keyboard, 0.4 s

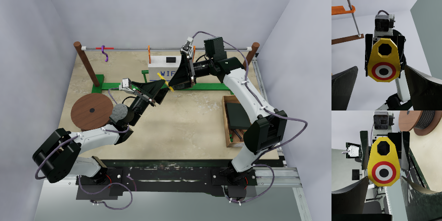R 30 625 451, -97 23 -10, 19 93 32, 59. L -4 635 454, 55 -35 76, -17 -94 -31, 87. Camera 957, 1 88 48, 100 -1 0

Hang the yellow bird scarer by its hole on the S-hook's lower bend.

R> a1 r1 x41 L> f1
